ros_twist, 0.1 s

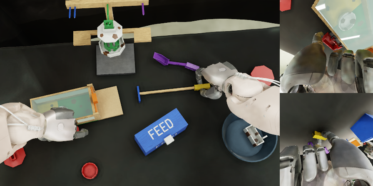R 517 -234 10, 2 22 -98, -100 4 -1, 10, tips -40 -88 195, -39 -105 194, -22 -78 97, -3 -80 91, 16 -86 80. L 414 207 49, 25 5 -97, 13 -99 -2, 75, tips -55 55 198, -54 144 199, -25 79 98, -3 80 93, 15 86 83. Camera 169 10 1055, 32 -4 -95, -12 -99 0

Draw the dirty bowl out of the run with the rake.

right_twist: {linear: {x: 0.000, y: 0.000, z: 0.000}, angular: {x: 0.00, y: 0.00, z: 0.00}}
right_gripper: {position: 0.000}
right_thumb: {thumb_x: 0.000, thumb_y: 0.000, thumb_z: 0.000}
right_index: {index_x: 0.000, index_y: 0.000, index_z: 0.000}
right_middle: {middle_x: 0.000, middle_y: 0.000, middle_z: 0.000}
right_ring: {ring_x: 0.000, ring_y: 0.000, ring_z: 0.000}
right_little: {little_x: 0.000, little_y: 0.000, little_z: 0.000}
left_twist: {linear: {x: 0.000, y: 0.000, z: 0.000}, angular: {x: 0.00, y: 0.00, z: 0.00}}
left_gripper: {position: 0.078}
left_thumb: {thumb_x: 0.000, thumb_y: 0.000, thumb_z: 0.000}
left_index: {index_x: 0.000, index_y: 0.000, index_z: 0.000}
left_middle: {middle_x: 0.000, middle_y: 0.000, middle_z: 0.000}
left_ring: {ring_x: 0.000, ring_y: 0.000, ring_z: 0.000}
left_little: {little_x: 0.000, little_y: 0.000, little_z: 0.000}
